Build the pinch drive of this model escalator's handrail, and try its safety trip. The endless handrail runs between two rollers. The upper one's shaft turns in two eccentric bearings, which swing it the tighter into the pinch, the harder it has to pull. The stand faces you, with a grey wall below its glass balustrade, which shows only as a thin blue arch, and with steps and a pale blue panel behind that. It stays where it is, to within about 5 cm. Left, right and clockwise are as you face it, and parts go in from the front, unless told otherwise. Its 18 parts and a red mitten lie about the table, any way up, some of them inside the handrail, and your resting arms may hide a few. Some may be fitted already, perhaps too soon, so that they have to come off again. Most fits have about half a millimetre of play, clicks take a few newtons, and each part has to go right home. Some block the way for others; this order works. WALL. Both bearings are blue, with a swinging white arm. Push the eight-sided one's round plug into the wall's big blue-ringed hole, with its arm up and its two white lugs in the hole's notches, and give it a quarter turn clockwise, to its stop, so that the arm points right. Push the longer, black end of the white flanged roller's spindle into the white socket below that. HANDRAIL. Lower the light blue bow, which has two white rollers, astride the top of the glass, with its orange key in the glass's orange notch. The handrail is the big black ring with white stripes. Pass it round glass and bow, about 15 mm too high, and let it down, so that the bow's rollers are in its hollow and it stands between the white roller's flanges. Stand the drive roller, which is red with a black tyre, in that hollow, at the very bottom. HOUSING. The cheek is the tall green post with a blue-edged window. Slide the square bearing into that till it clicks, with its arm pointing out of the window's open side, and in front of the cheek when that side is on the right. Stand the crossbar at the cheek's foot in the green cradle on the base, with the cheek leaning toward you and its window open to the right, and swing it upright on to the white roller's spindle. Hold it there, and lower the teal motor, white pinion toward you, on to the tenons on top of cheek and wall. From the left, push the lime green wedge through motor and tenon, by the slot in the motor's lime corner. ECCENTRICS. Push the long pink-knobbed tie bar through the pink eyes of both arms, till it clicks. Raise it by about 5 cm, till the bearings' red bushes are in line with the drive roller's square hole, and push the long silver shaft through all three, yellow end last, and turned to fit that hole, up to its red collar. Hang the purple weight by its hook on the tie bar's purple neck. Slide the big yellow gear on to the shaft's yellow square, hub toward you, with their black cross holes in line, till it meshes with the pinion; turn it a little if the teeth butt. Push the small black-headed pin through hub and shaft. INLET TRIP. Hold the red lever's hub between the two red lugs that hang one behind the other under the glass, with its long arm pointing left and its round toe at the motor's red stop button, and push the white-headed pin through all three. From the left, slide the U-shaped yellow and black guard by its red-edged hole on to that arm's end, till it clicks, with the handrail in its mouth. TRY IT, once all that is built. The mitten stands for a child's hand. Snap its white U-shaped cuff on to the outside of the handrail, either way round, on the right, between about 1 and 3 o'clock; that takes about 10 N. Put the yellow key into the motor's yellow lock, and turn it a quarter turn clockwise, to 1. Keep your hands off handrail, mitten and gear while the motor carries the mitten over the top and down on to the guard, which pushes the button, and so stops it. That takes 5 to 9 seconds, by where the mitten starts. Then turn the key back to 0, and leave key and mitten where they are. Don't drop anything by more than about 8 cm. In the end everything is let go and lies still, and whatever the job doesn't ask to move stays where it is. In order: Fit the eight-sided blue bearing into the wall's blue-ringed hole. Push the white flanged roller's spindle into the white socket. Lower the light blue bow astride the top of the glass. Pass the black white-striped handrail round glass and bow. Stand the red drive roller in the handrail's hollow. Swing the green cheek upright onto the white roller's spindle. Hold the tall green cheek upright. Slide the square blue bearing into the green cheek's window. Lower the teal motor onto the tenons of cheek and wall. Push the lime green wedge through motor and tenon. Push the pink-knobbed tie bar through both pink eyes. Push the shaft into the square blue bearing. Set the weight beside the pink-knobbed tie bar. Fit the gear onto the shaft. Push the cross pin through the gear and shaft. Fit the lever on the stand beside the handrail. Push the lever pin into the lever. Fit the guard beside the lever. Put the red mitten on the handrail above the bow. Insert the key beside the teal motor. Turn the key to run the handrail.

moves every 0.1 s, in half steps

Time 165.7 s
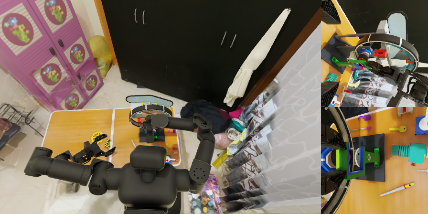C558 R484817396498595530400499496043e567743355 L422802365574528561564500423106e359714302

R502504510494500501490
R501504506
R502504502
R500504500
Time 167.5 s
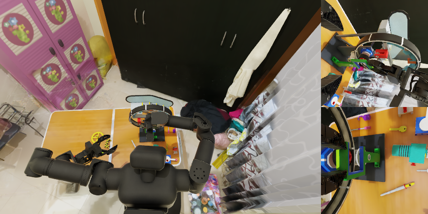C558 R485817398498596529400499496043e566742356 L425804365573529562565500424078e358718301

R500504498 L558550517502494498460
R500504498 L578560520503492496460
R500504498 L587568526503490496460
R500504500 L596572531503488496460
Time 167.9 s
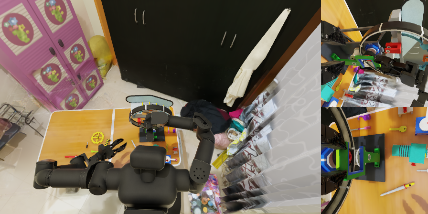C558 R484817398498596529400499496043e566742356 L438818368570529565568500427032e357736292

R500504500 L600574536503488496468
R500504498 L602576536505488497482
R500504498 L600580536504486499500
R500504498 L594580531500486498500
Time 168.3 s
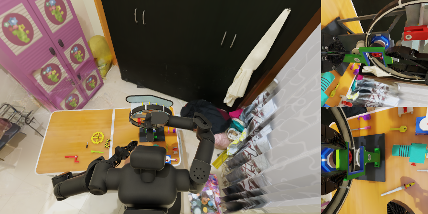C558 R484817398498596529400499496043e566742356 L462837374563527572575501434000e372770282

R500504498 L593578528500490498500
R500504498 L581570527502492498500e599592489
R500504498 L573564525500490498500e596576493
R500504498 L550548532500492500500
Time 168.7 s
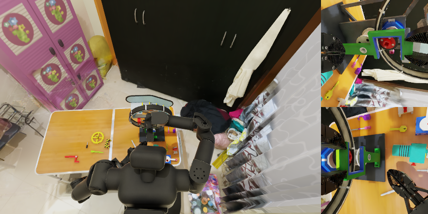C558 R484817398498596529400499496043e566742356 L478851379559526576579500439000e390788280

R500504498 L538532540
R500504498 L527518549
R500504498 L525510548
R500504498 L516506541
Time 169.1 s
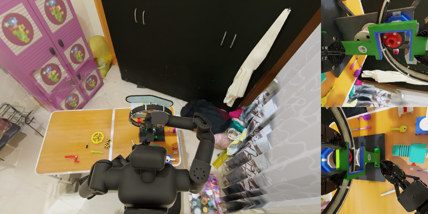C558 R484817398498596529400499496043e566742356 L484855387559526577579500439000e398793285

R500504498 L511504532
R500504498 L507504519
R500504498 L506500513
R500504498 L503500507
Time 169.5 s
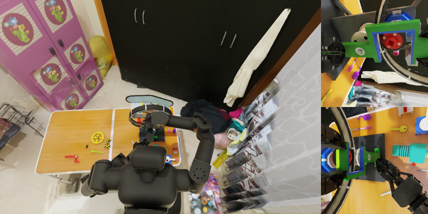C558 R484817398498596529400499496043e566742356 L485855390559526577579501439000e400794288

R500504498 L501500504
R500504498
R500504498
R500504498 L502498502
R500504498 L502498502
R500504498
R500504498
R500504498
R500504498
R500504498
R500504498
R500504498
R500504498 L501500506
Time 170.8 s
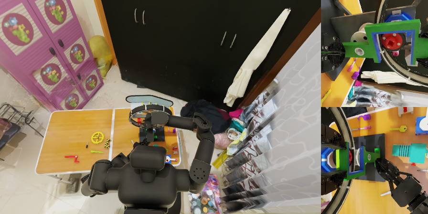C558 R484817398498596529400499496043e566742356 L485855391559526577579500439000e401794288

R500504498 L500500510
R500504498 L498500512
R500504498 L496502512
R500504498 L496500514
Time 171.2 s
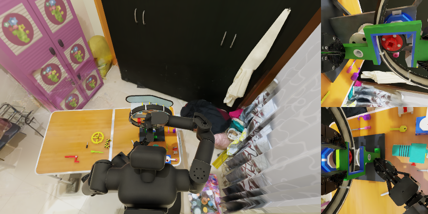C558 R484817398498596529400499496043e566742356 L485856393559526577579500439000e401794289

R500504498 L496500514
R500504498 L499500508
R501504496 L497498506
R501504496 L495496505
R501504496 L495496505
R501504496 L495496505
R501504496 L497496506
R501504496 L497498506
R501504496 L497498506
R501504496 L497496506
R501504496 L497496506
R501504496 L497498506
R501504496 L497498506
R501504496 L497496506
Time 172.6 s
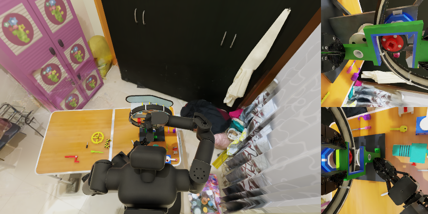C558 R484817398498596529400499496043e566742356 L485856393559526576579500439000e402795290

R500502498500500500524 L497496506
R500500500500500500524 L497498506
R500500498500500500521 L497496506
R502496502500500500509 L495496505
